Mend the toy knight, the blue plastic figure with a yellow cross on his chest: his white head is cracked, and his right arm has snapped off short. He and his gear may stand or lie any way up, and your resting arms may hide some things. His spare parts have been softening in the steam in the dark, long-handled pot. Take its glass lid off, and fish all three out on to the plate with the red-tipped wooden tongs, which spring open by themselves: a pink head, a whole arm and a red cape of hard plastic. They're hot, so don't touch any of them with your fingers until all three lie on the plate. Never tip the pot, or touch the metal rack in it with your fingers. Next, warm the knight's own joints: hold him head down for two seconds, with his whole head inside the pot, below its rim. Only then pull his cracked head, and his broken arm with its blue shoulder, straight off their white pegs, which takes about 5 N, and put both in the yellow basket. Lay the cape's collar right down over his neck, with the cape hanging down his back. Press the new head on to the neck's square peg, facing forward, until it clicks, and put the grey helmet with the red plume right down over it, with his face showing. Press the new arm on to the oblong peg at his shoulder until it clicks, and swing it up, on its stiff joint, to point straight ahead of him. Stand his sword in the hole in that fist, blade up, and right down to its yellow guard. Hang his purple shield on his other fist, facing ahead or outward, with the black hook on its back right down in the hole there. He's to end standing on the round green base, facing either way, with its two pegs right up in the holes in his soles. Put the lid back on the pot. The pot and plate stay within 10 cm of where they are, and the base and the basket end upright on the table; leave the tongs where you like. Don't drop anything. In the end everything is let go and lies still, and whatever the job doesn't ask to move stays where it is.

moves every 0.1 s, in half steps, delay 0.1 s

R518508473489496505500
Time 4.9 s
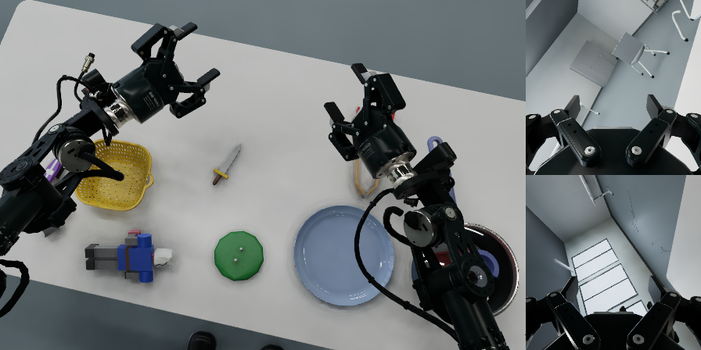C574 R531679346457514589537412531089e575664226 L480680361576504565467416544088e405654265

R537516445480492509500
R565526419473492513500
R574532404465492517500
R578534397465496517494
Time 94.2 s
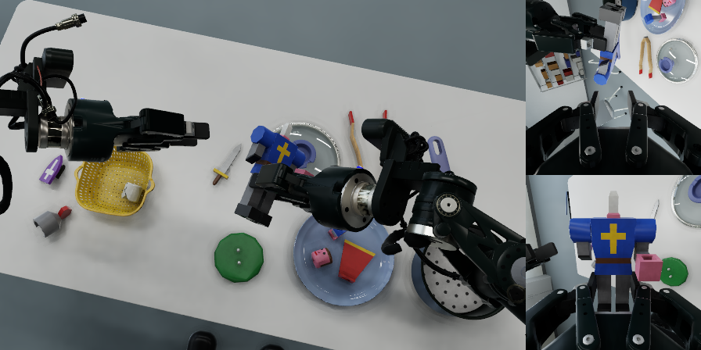C574 R501668298439574528427434516045e586618236 L482656313587548512550415484041e381616260

R506472513525472462490 L541474499522524505500
R496484507510492491490 L518484499506508498500
L502496499
L502496499
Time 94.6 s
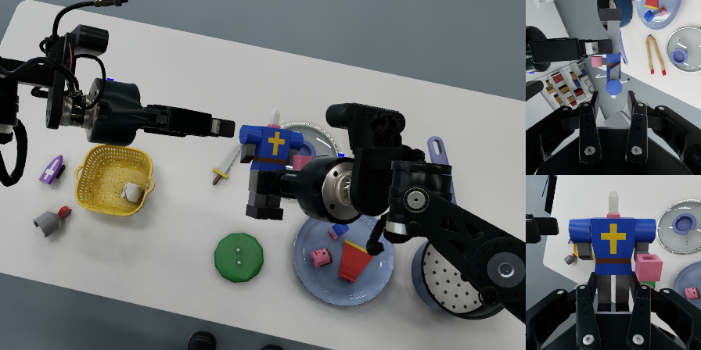C574 R502665299451582530413450495045e581607239 L488652314586550505549420466041e387616265

L502496499
L502496499
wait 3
L516510500
L535522499501498502500
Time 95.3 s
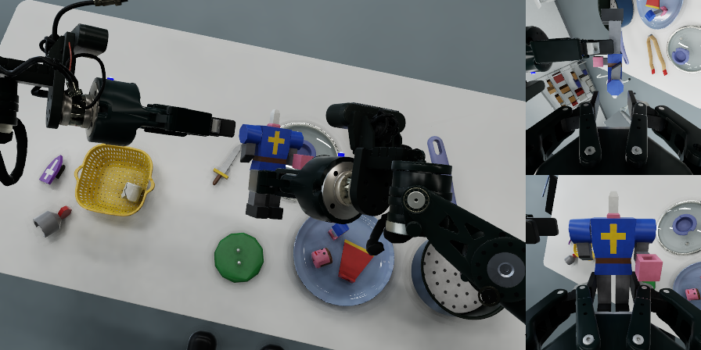C574 R502665300451582530413450495045e581607239 L489652314587550505548419465041e387616266

L534524497
L525522493
L516518500
L513516501
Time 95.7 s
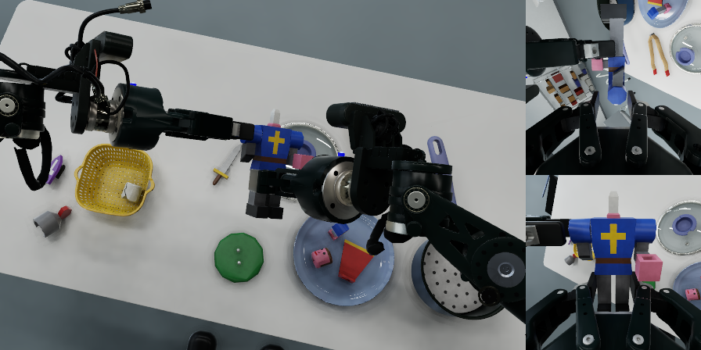C574 R502665300451582530413450495045e581607239 L495655313586550506549420465041e390617268

L507510502
L502506501
L498506501501500502460
L498504501501500502460
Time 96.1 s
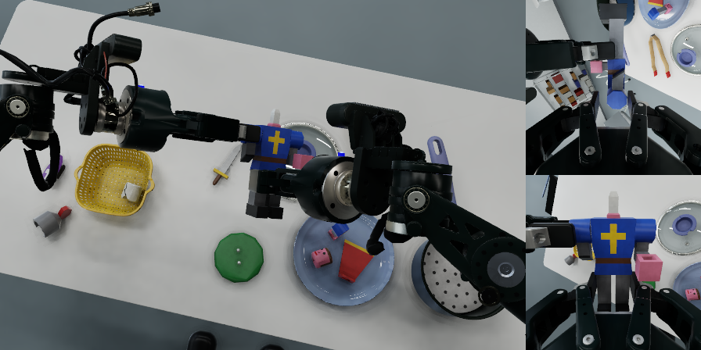C574 R502665300451582530413450495045e581607239 L496656313586550506549420465035e392618269

L498502501500500500470
L500500500500500500474
L500500500500500500474
L500500500500500500474
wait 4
L494496500
L489492499
L483490498
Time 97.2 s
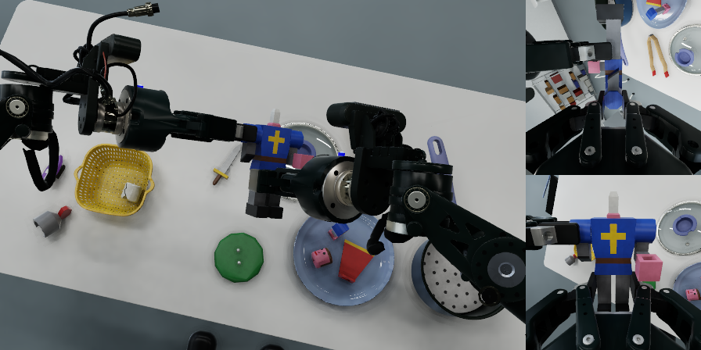C574 R501664300451582530414450494045e581607239 L496656313586551506549420465026e391618268

R504502501 L479488499
R504502501 L473482499
L467478498
L478486502
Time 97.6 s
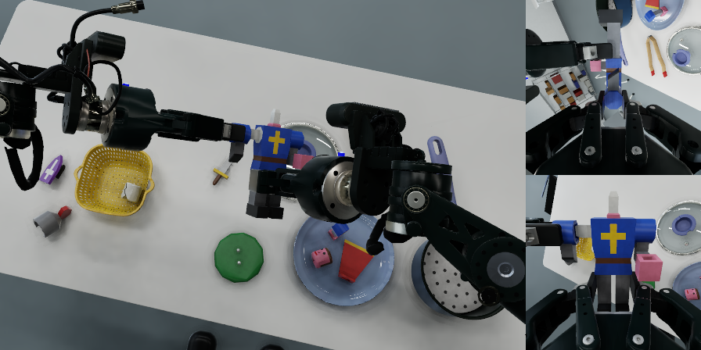C574 R502665300451582530413451495045e580607239 L491654313586551506549420465026e389616267

L490494503
hold
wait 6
L475530507499496513490
L447558512498492523490
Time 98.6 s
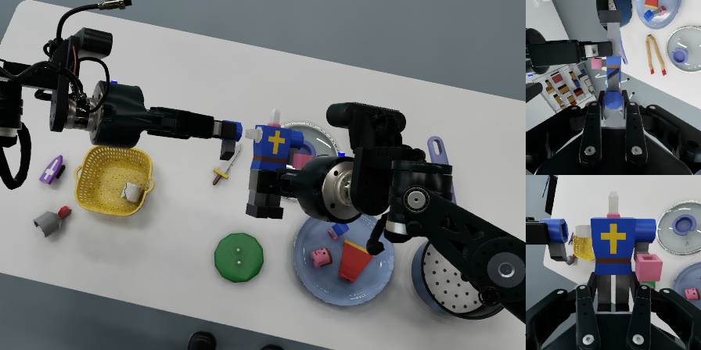C574 R502665300451582530413450495045e581607239 L489653313585552506550421465026e387615265

L418584519498486538490
L403596524497484544490
L397598525498482546490
L395596526498482548490
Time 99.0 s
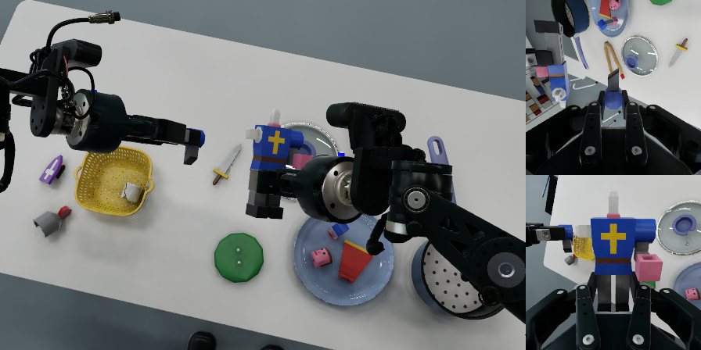C574 R502665300451582530413450495045e581607239 L472670317568572512572437472026e385614264

L397596525498484548490
L401598526498484546490
L407606523497484542490
L410610520497484542490e533500524
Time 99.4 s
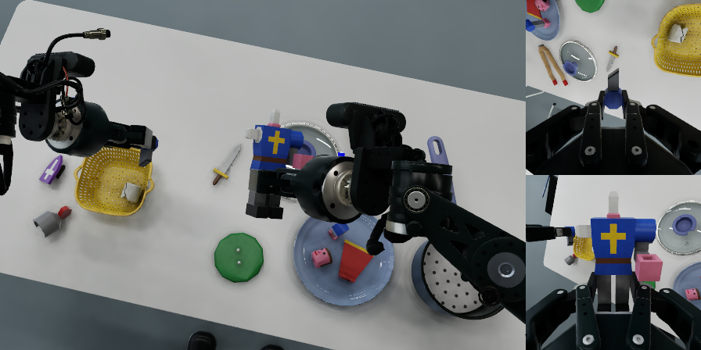C574 R502665300451582530413450495045e581607239 L451690322539590518592464483026e386613265

L415616516496486540490e543504530
L422612518498488538490
L434616515498490532490
L439620510497492530490
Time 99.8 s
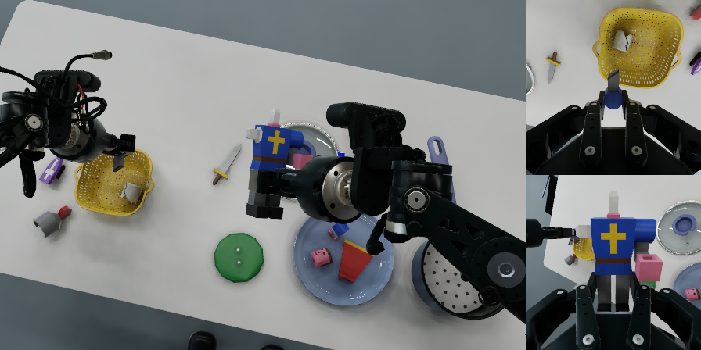C574 R502665300451582530413450495045e581607239 L434712326511598519599490493026e394617270

L468616502496496516490e554554523
L493610498e550556518
L499584498
L499564496
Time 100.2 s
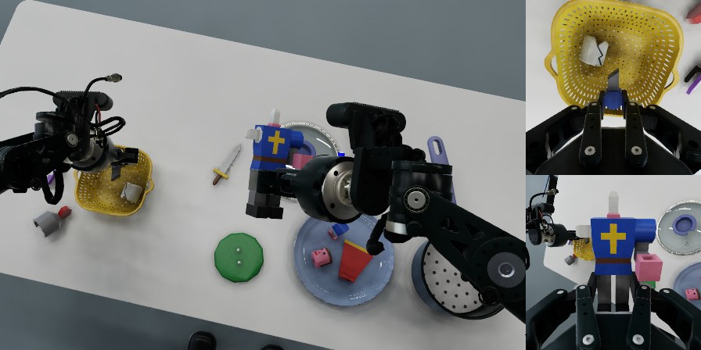C574 R502665300451582530413450495045e581607239 L428733327502598517600499496025e402627274

L499532498
L499512498
hold
hold
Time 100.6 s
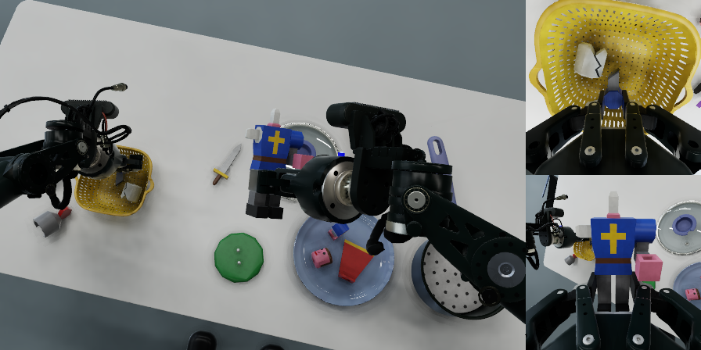C574 R502665300451582530413450495045e581607239 L428739327501599517600499496026e405632274

L498502501502498501514
L500502500502498501510
L499502496500500500508
hold
hold
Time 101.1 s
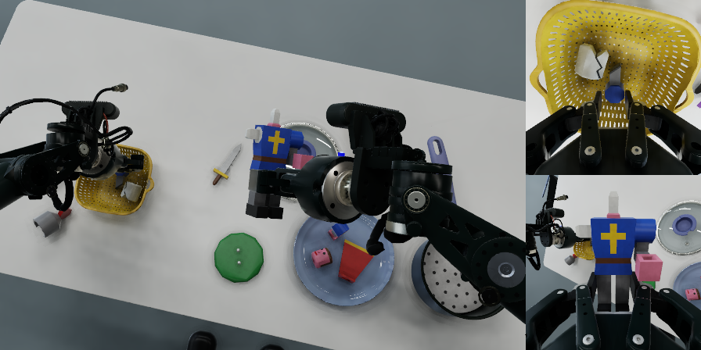C574 R502665300451582530413450495045e581607239 L428739327501598518600500496034e405632274

hold
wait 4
R501504502524476496490 L500474500
R499508504548454494490 L499446498
R501516496554446494490 L506416500499498498500
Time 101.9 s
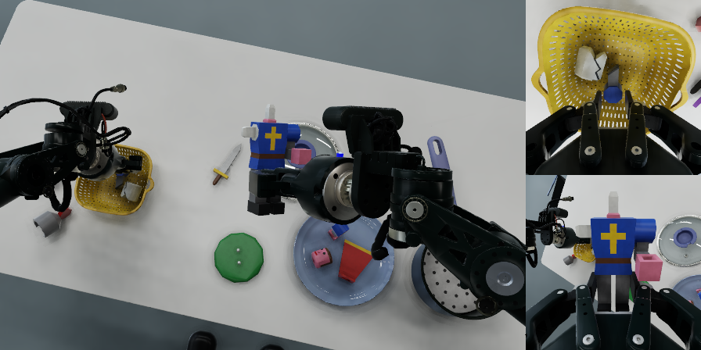C574 R501664301449578536414454478045e582609238 L427737326500598517600500496034e404630274

R502518493554446494490e538536471 L511402501497498495500
R502518493554448494490e534532470 L553408496482488470506
R503518495554448492490 L590420489467476447506e509472504
R503518495552448493490 L604424487465468439510e512482505
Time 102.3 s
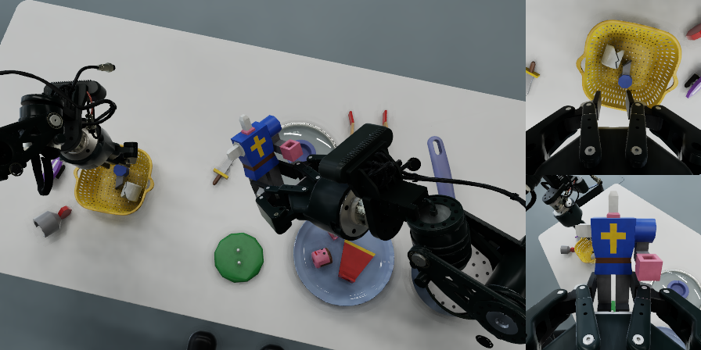C574 R501665301437564544431479430045e589615233 L435720323514599507599485504038e399621273

R503518497552448494490 L602422486469466444507
R506518500554450494490 L599424476471464446510
R506520500556450492490 L598422472474464447507
R504518501556448493490 L595426467469466446509e479488489
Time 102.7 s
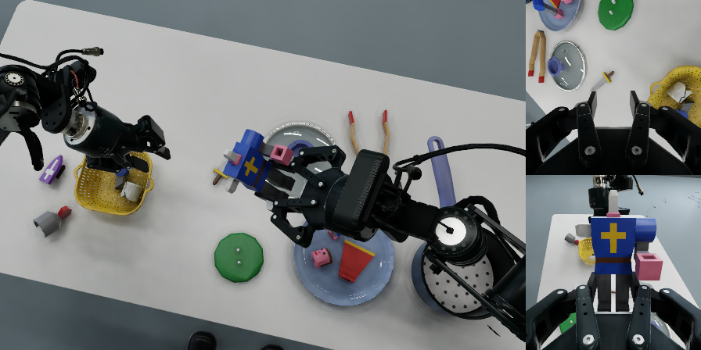C574 R501667300423550539464517408045e592620231 L457705318554584494580451535049e399618273

R501518502554448494490 L596424464467466445506e481494491
R501514502530470496490 L596428464463468446500
R501508502506494498490 L600428463460470442500
R498504499 L598434464456474443500
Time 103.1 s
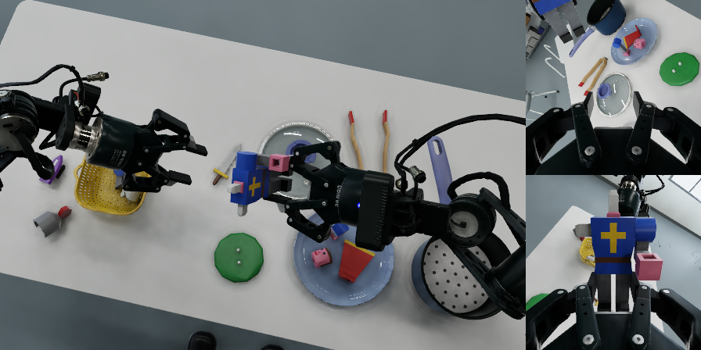C574 R501669300415542530491545411045e591623232 L477689311584554493544439566056e395619271

R498504499e495482505 L596438464452476444500
Re493478506 L579454471462482456500
L559468474469488467500
L532482487483494482500
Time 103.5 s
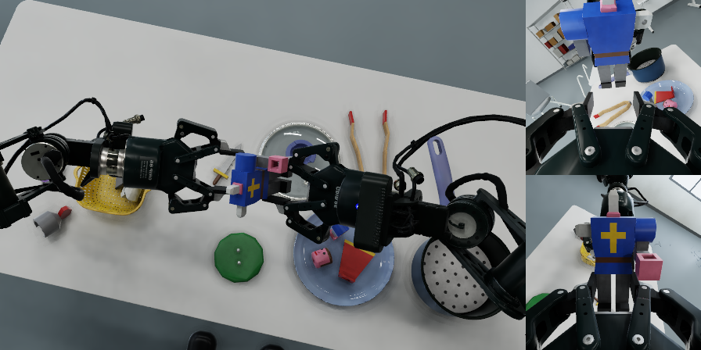C574 R501670300415542530491545411045e590621233 L494678305598520497513452587056e395626271

L513494494496500493500
L504494501
L502496501
L504496501
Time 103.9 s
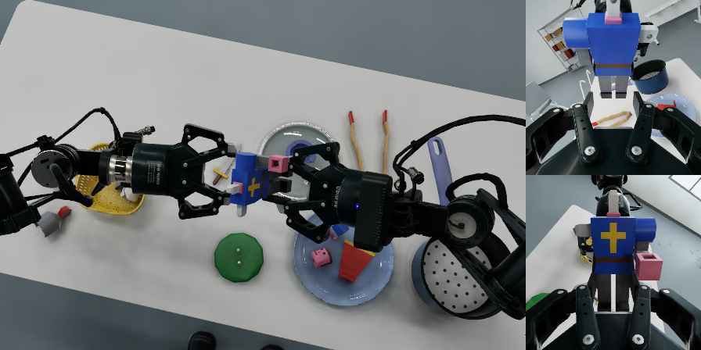C574 R501670300415543531491545411045e590621233 L497677304599515498509455589056e396629271

L504496501
L502496501
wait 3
L521502501
L543506499
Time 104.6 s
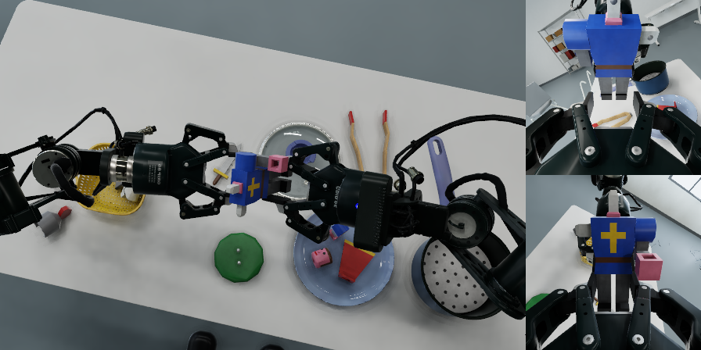C574 R501670300415542531490545411045e590621233 L498677304599514498509455589056e397629271

L546508494
L536506495
L524504498
L518504499
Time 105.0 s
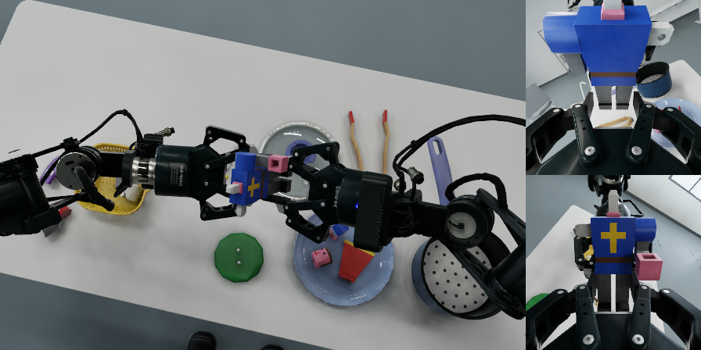C574 R501670300415542531490545411045e590621233 L505678303599514498509455589056e401631273

L510504499
L504502501
L500500500501500502460
L500500500499500502460
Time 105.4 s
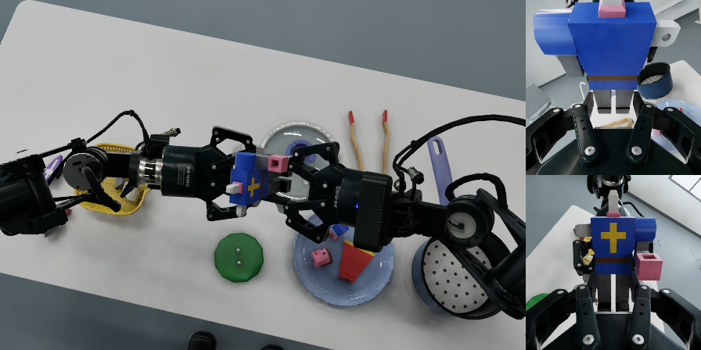C574 R501670300415542531490545411045e590621233 L507678303599514497509455589051e402631273

L500502500499500502460
L500502500500500500460
L498502501500500500460
L498500501500500500460
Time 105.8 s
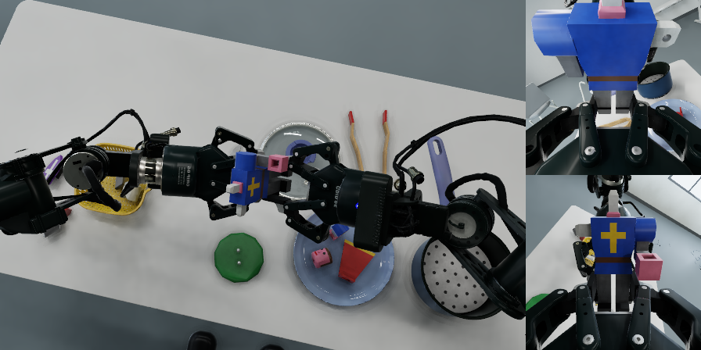C574 R501670300415542531490545411045e590621233 L507678303599515497509455589043e402631273

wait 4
R500500500500500500514
R500500500500500500514
R500500500500500500512
hold
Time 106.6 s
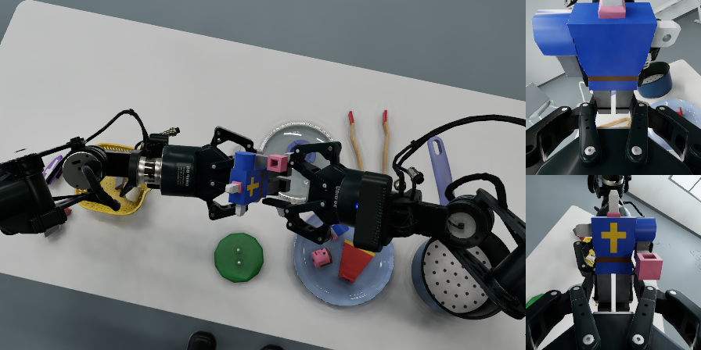C574 R501670300415542531490545411057e590620233 L507678303599515497509455589043e402631273

hold
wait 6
R527488491
R553476482
R575466480496508501500
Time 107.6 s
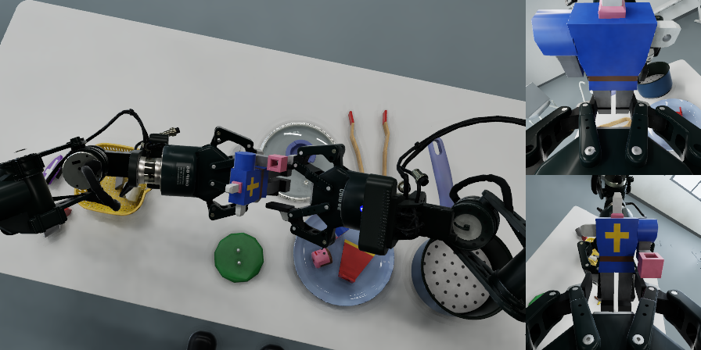C574 R504669298414543530491545411058e592620231 L507678303599515497509455589043e402631273

R579466477490514503500
R568486482469538506500
R552508486447558512500e526468441
R539534483435556511500e512476466
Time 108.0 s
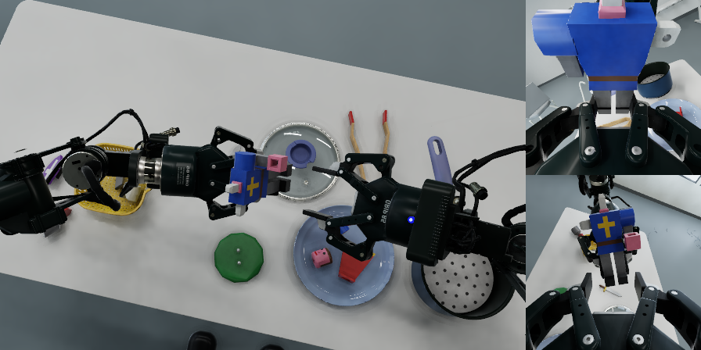C574 R517665295419545538472528408058e598615220 L507678303599515497509455589043e402631273

R537548490430550510500
R531568492424544503494
R528586488420536496494
R522604480421532484493
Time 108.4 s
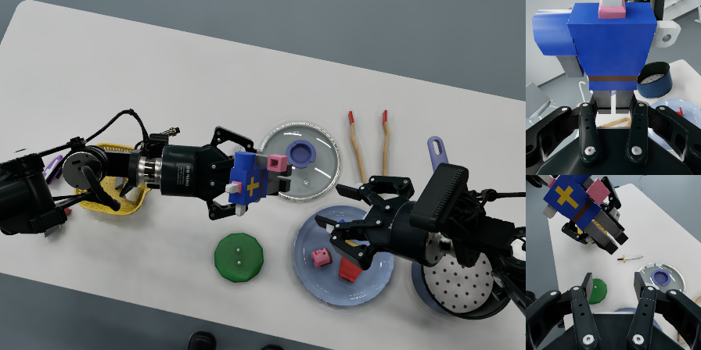C574 R524676292431562537440479422055e598613219 L507678303599515497509455589043e402631273

R521616472423530473500
R522624457433534464500
R524626450443540455500
R527622437452550453500
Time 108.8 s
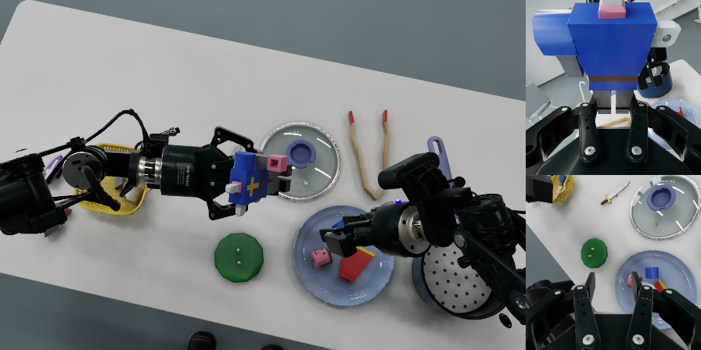C574 R529700286453587514417462459050e590615231 L507678303599515497509455589043e402631273

R531614436463560452500
R533604437471572454500
R532596440477576459500e444516548
R526580450482570470500e450518538
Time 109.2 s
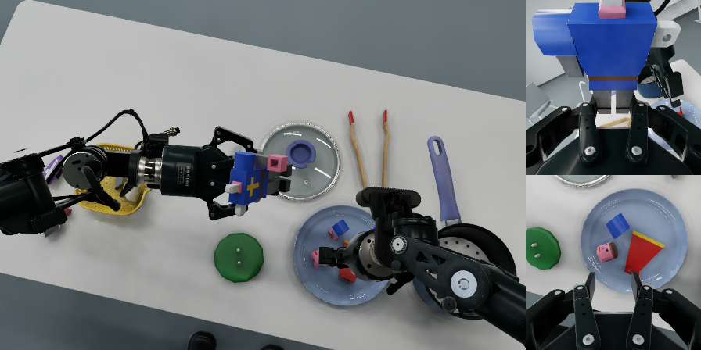C574 R536722276487599504402486512050e582619240 L507678303599515497509455589043e402631273

R526564464488562476500
R514536482493534487500
R506514490497508495500e486500508
hold
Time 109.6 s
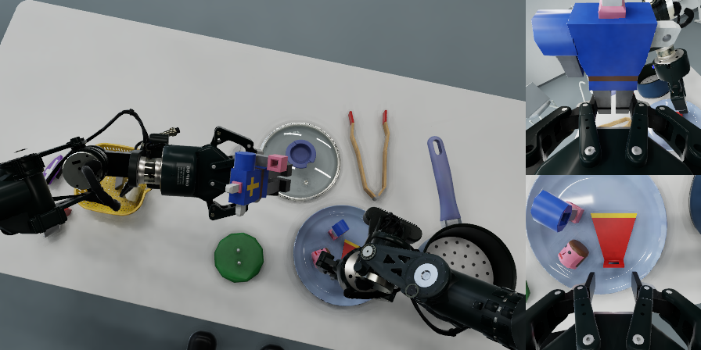C574 R539732270500600499411501546050e575622246 L507678303599515497509455589043e402631273

hold
hold
hold
R502520499
R502540499500502500500
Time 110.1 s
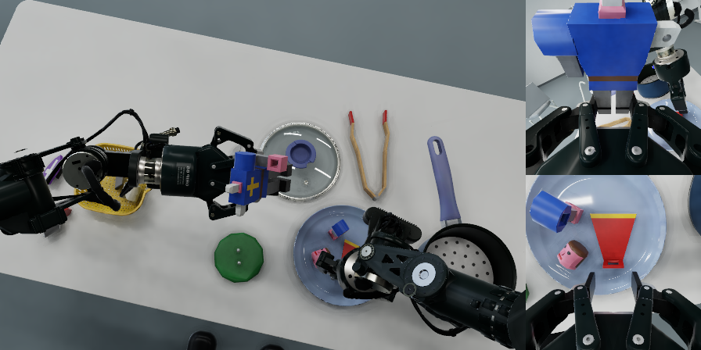C574 R539733270501600499411501546050e574622246 L507678303599515497509455589043e402631273

R501540498
R501530496e473502515
R502522499e467490517
R503514505
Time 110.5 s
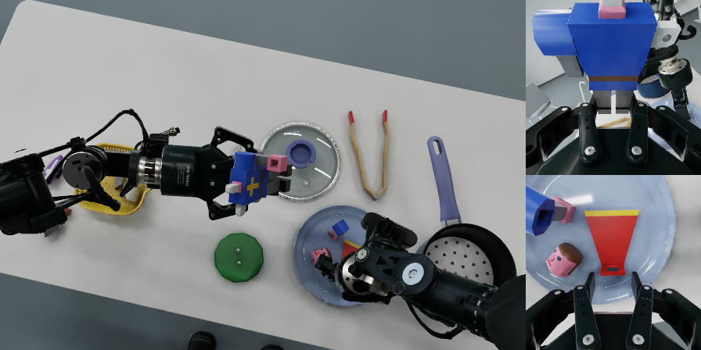C574 R540740269500600498412501547050e571625248 L507678303599515497509455589043e402631273

R501506504
hold
hold
hold
R500502500500500500460
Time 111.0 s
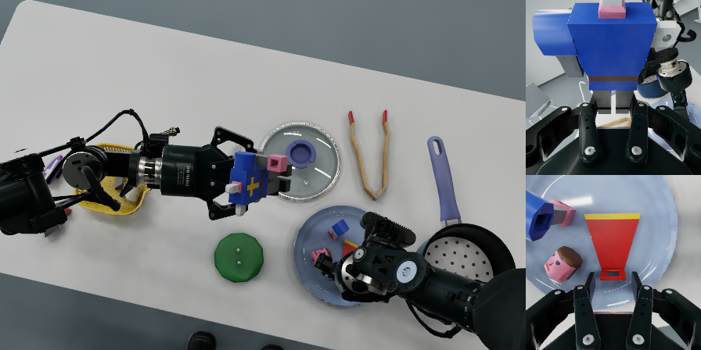C574 R540741270501600499411501546050e569624249 L507678303599515497509455589043e402631273

R500502500500500500460
R500500500500500500462
R500500500500500500471
R500500500500500500471
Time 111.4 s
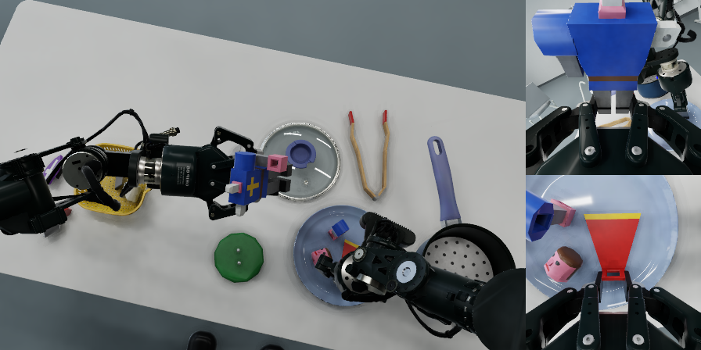C574 R540741270501600499411501546029e569624249 L507678303599515497509455589043e402629273

R500500500500500500471
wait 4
R499472498501502502490 L493506473505504534490
R498444499 L486510448510506568490
R478414487502528522490 L480492441513508573490
R456398472503552543490e571422446 L481488445512508569490
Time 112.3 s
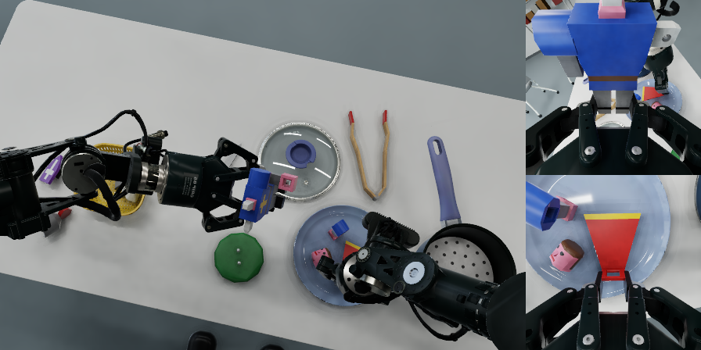C574 R538734268497600498413498550029e572619247 L505681297589545496525458587043e401618273

R447390464500556556490e585430422 L491490465506506540490
R442388468502548562490 L501490487504506509490
R434388470497538569490
R430388471494528572490
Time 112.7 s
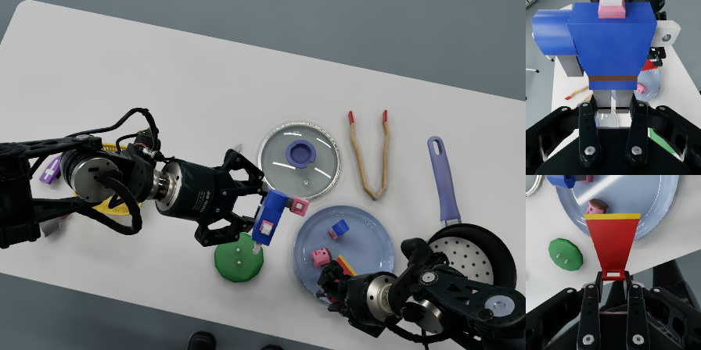C574 R525713260457590504442469576029e588609233 L503679291576564496538461584043e403606273

R429388482493522574490
R427390488489516575490
R429390498486514574490
R434390507484514572490
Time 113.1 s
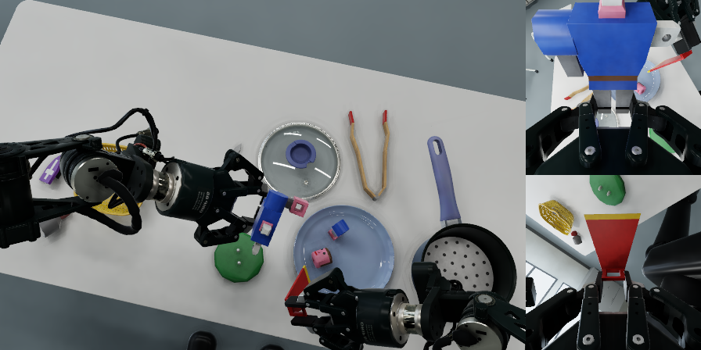C574 R509689256417556507475453585029e597611220 L503680291576564495538461584043e403606273

R440388516487518568490
R441386520488520565490e507546496
R446382523493526560490e510548489
R455384526496530555490
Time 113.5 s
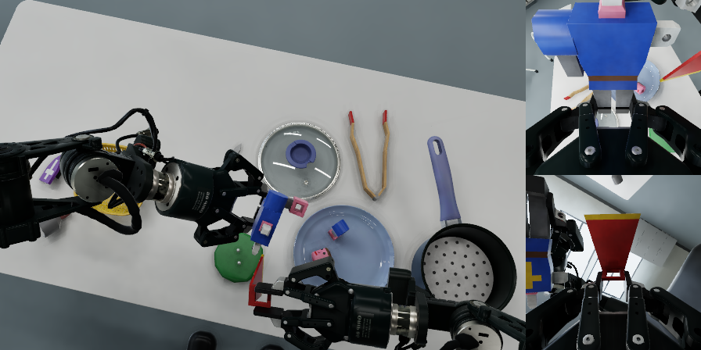C574 R496665260402511518511456589030e599618219 L503680291576565495538462584043e403606273

R475406529500526539490
R488428532501520527490
R507454544502510514490
R522470552
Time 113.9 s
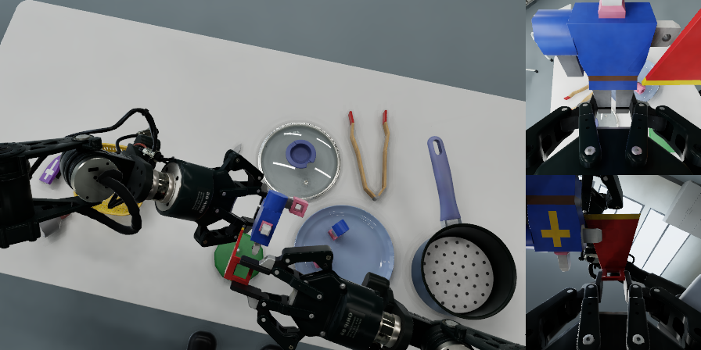C574 R492647267407487534536462585030e599623219 L503680291576565495538462584043e403606273

R527476557
R523478550e499498498
R513488527e503506495
R507498511
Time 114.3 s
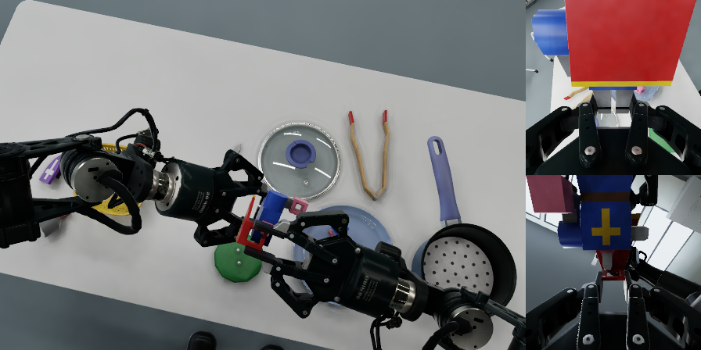C574 R497643277407485534537462585030e598621220 L503680291576565495538462584043e403606273

hold
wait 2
R506500500
R512502499
R514502498501500502490
